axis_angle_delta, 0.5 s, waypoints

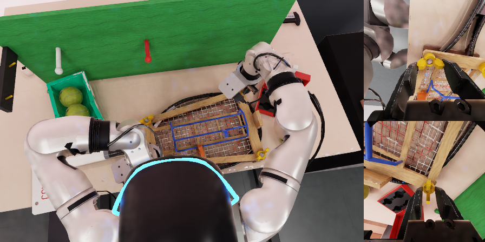R 345 -221 67, -1 0 -100, 86 52 0, 24. L 148 67 68, 1 0 -100, 96 29 1, 46. Camera 59 -4 692, 31 -4 -95, -11 -99 0

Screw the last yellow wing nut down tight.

right rotation: -0.54 -0.28 0.79 0.4; gripper: 0.0
left position: 0.1 -0.1 0.0; rotation: 0.00 0.01 -1.00 20.8; gripper: 7.2
